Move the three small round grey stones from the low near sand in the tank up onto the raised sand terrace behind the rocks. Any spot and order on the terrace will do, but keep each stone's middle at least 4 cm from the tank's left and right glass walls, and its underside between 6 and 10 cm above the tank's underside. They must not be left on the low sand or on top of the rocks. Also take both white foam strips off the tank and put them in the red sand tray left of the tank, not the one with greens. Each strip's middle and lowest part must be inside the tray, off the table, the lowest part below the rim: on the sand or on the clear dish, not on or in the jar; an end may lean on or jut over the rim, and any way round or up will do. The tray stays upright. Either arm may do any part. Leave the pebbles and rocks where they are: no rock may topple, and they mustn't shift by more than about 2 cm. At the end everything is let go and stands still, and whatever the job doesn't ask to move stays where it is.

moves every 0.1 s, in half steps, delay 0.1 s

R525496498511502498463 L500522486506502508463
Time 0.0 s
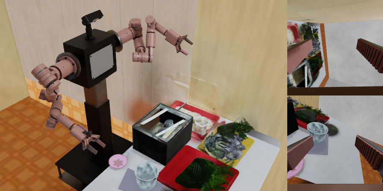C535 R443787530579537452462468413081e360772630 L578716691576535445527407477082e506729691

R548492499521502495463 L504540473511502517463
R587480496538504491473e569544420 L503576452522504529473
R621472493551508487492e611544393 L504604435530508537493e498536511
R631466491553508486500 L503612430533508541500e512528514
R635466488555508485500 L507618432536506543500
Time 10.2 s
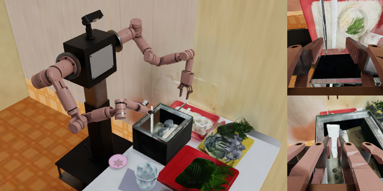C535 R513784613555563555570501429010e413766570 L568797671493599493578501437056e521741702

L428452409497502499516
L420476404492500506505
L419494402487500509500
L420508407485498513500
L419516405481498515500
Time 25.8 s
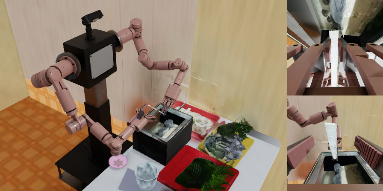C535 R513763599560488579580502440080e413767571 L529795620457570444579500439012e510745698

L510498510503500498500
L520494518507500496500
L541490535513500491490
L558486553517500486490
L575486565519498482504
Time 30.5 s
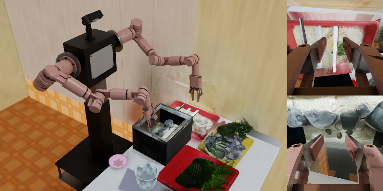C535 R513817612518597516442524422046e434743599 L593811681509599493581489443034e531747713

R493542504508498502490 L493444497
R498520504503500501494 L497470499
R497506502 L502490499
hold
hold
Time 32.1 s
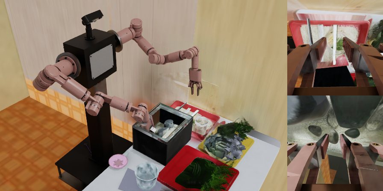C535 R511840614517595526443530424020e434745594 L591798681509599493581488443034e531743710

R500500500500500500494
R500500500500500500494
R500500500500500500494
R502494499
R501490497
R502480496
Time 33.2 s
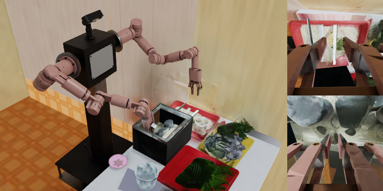C535 R512831613515596525443529423015e434744595 L591798681509599493581488443034e531743710

R502486499
hold
hold
hold
R508492502498496494490
R517480503497492488490
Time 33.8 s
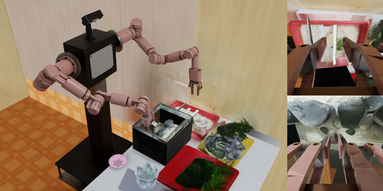C535 R513827612517596523443529423015e433745596 L591798681509599493581488443034e531743710

R532466505491484477490
R546454507486480466490
R556464508485478464490
R565474507484476462490
R570488503481478465490
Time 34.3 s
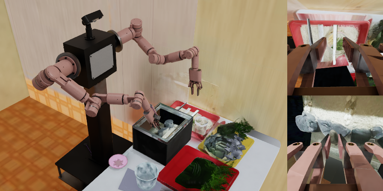C535 R523819614536592518462532413015e428751600 L591798681509599493581488443034e531743710

R574500503478480464490
R570514503478480467490
R567524503477480470490e503498486
R554528505479482476490
R539530505482484484490
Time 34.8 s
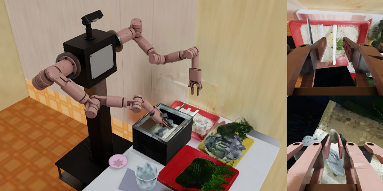C535 R544820615564576511493520402015e426754599 L591798681509599493581488443034e531743710

R532522505484488487490
R525516505486490490490
R512508504492494496519
R506502501498498497519
R503502501499500498515
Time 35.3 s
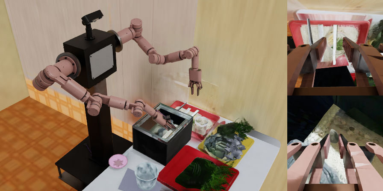C535 R552824615570571508503507400024e430750598 L591798681509599493581488443034e531743710

hold
hold
hold
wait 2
R491496497503504505500
R483492492507506507500
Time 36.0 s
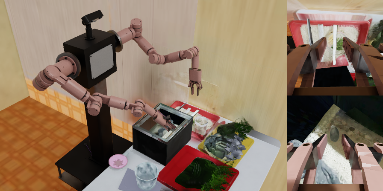C535 R551824615570571507503508400032e429750598 L591798681509599493581488443034e531743710

R467484486512512514500
R450480480516520523500
R441476477514522527506
R433476476514522531506
R431486477511522531509
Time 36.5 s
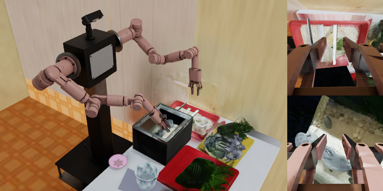C535 R538820611555583507484519403035e427753598 L591798681509599493581488443034e531743710

R429492478510522532507
R432504481510524532507
R433514483507524532500
R439530488506524530507
R443542490506524530505
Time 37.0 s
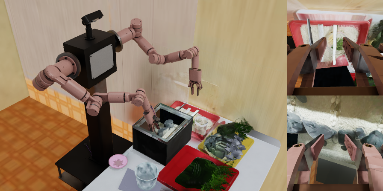C535 R519822606528596505457518412045e430749598 L591798681509599493581488443034e531743710

R461536495503518522500
R479526497501512512500
R490512500501504504500
R497502499
hold
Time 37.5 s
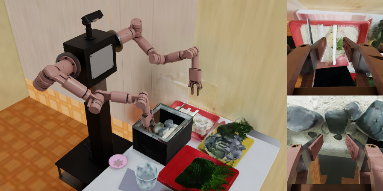C535 R511829605515599505444513418048e433744598 L591798681509599493581488443034e531743710

hold
R496512501501502502500
R493522500501504504500
R491534501501506504500
R491542501502506503500
R492542503
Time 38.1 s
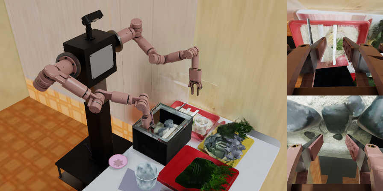C535 R510834606513599506442512420048e434743597 L591798681509599493581488443034e531743710

R498534504502500499500
R499520503
R500514500
R503506501500500500460
R500500500500500500460e496506501
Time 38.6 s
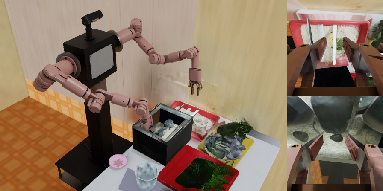C535 R509841607513599507441513420048e435742596 L591798681509599493581488443034e531743710

R499500498500500500471e494512502
R500500500500500500488
R500500500500500500488
R500500500500500500488
R499494503
R499490503503500501490
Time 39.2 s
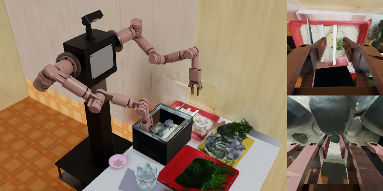C535 R509841605513599506441513420021e435742596 L591798681509599493581488443034e531743710

R499480503
R501470502503498501490
R506462498500496500490
R510456493496496498490
R510462493494496495490
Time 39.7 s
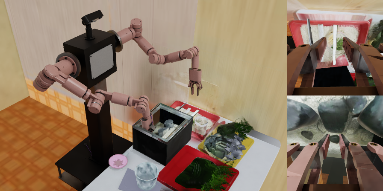C535 R510834605513599508442514420021e434743597 L591798681509599493581488443034e531743710

R508472494494498495490
R503488498e498504494
Re500500490
hold
hold
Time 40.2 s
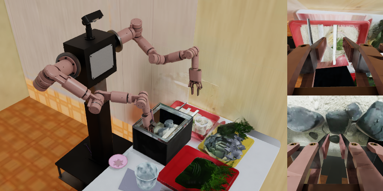C535 R511829605516599505444513418021e433745597 L591798681509599493581488443034e531743710

hold
R505492494498498497490
R511484488496496493490
R525476473490492485490
R540468463485490481490
R552482462481490479490
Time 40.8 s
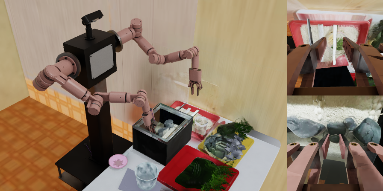C535 R514825602522598501448513416021e432747597 L591798681509599493581488443034e531743710

R562494460480488477490
R555508470482490484490
R549518476484492487490
R538518484488494489490
R530518487489496491490
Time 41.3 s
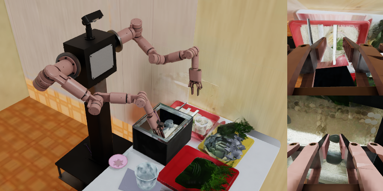C535 R530825593540591487458506409021e432747596 L591798681509599493581488443034e531743710

R523514491493496493490
R515512494495496496490
R508506497497498499519
R502502499500500500519
R502500499500500500515
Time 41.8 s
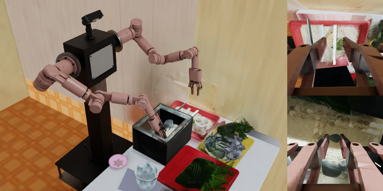C535 R534828590544588483461502408030e434744596 L591798681509599493581488443034e531743710

hold
hold
hold
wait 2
R491492504506502501500
R484486508512504504500
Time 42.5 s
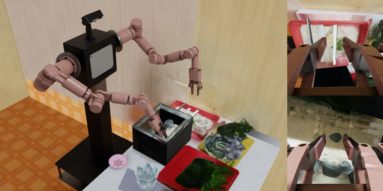C535 R534828591544588484461503408038e434744595 L591798681509599493581488443034e531743710

R472474519524502508500
R457466529533502514500
R449474546537498516500
R443482563537494516500
R451508570533494516500
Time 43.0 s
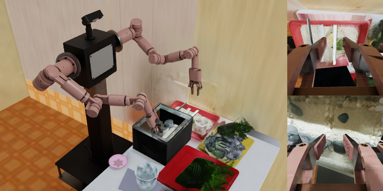C535 R523821601533594510459523412038e431748593 L591798681509599493581488443034e531743710

R463528574527494515500
R480528552517498510500
R494524533511500505500
R498512516
hold
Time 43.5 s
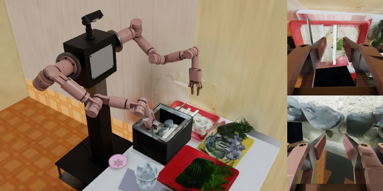C535 R516827613523593527459535416038e432748593 L591798681509599493581488443034e531743710

hold
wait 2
R501508504501502502500
R502516511503504501500
R505526518504508499500
R507538524506512501500
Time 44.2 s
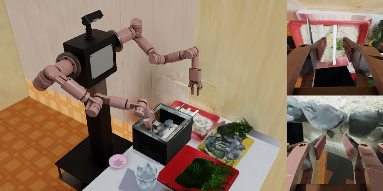C535 R517829615524593528458536417038e432747593 L591798681509599493581488443034e531743710

R510536525503510501500
R512530521502510499500
R510524515501510497500
R510520510498508497500
R507514507499506498500
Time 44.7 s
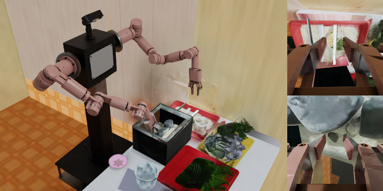C535 R520838620528592527449538423038e433746595 L591798681509599493581488443034e531743710

R504508507
R504504502499502498470
R500500500499500498470e495506503
R500500500500500500480
R499502498500500500490
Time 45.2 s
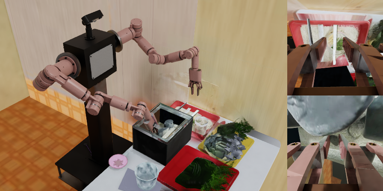C535 R521839621530592526448539424018e433745596 L591798681509599493581488443034e531743710

R500500500500500500490
R500500500500500500490
R496496498501500502490
R492492496
R488480489501496504490
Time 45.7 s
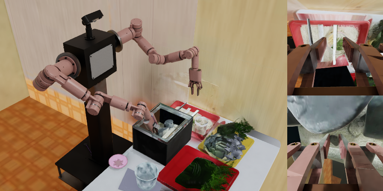C535 R521839621529592527448538424018e433746596 L591798681509599493581488443034e531743710

R482474484503494508490e502500489
R486462476501490504490
R488454472496484501490
R493462476493484497490
R499472481495486496490
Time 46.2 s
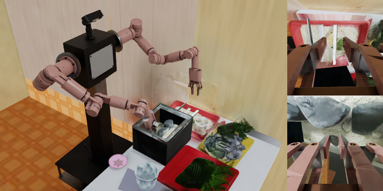C535 R516830616523593528455536419018e432747594 L591798681509599493581488443034e531743710

R499486491498494497490
R501496497
hold
hold
hold
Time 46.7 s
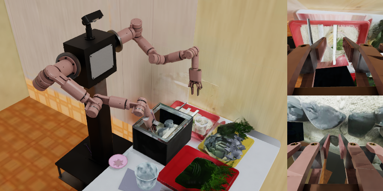C535 R516827614524593527459535416018e431749593 L591798681509599493581488443034e531743710

R502488496495500496490
R504478492492500491490
R522466485483500482490
R538456477474502476490
R557470481473500475490
R573484482472498473490
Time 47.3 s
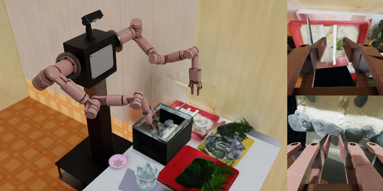C535 R523819609537592513462527412018e428753596 L591798681509599493581488443034e531743710

R570502489473496477490
R561516497473492482490
R544526504477490487490
R533524506479490490490
R522522507483492492490
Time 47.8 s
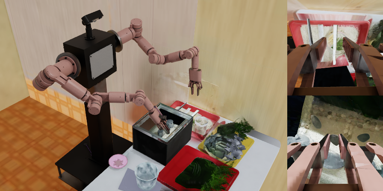C535 R539822607554584493472511405018e430749600 L591798681509599493581488443034e531743710

R516516506487492495490
R508510504492494498519
R504502502497498499519
R502500499499500498515
hold
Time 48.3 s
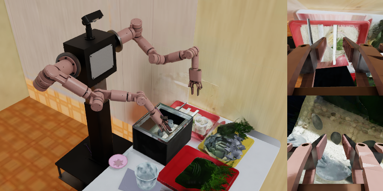C535 R542825608557581489477503403033e432745602 L591798681509599493581488443034e531743710

hold
hold
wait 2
R496492498501500502500
R492484496502500503500
R483468490503500508500
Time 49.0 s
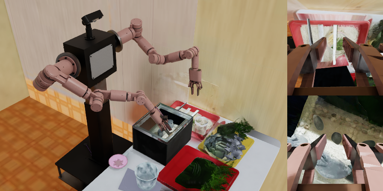C535 R542823609557581489477504403035e431746601 L591798681509599493581488443034e531743710

R477456484504500509500
R472438480507500510500
R465432478507498514500
R465420473508498516500
R463414470508500516500
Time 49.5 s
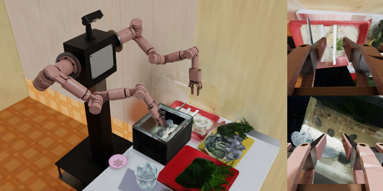C535 R533809604546588495477506403035e431747597 L591798681509599493581488443034e531743710

R463414470506500515500
R462418473506498515500
R474434479505498511500
R484454484503500508500
R492478491
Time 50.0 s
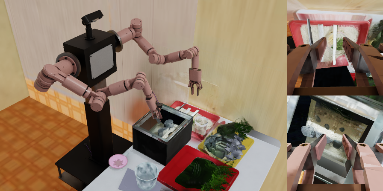C535 R524789598534594500477509403035e437738592 L591798681509599493581488443034e531743710

R499494498
hold
hold
hold
hold
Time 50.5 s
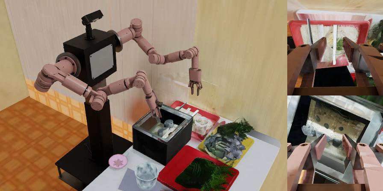C535 R523787597533594501477509403035e438736591 L591798681509599493581488443034e531743710

hold
hold
hold
hold
hold
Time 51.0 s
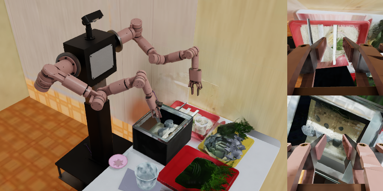C535 R523787597533594501477509403035e438736591 L591798681509599493581488443034e531743710

hold
hold
hold
hold
hold
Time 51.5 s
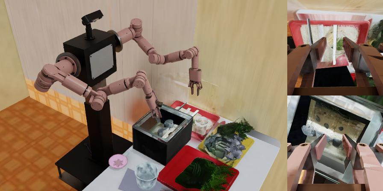C535 R523787597533594501477509403035e438736591 L591798681509599493581488443034e531743710

done
